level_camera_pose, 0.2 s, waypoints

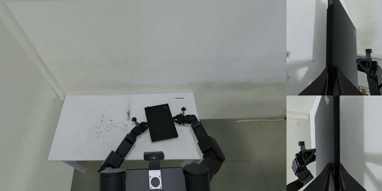R 224 1266 607, -88 42 21, 44 89 5, 15. L 20 1270 569, 64 44 63, 49 -86 11, 16. Camera 1322, -1 83 56, 100 1 0
R556817402412542521544589505015 L505817392564544563549414511016

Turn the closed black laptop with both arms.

R549807389414536537539592501000 L506806393581537545546411491000
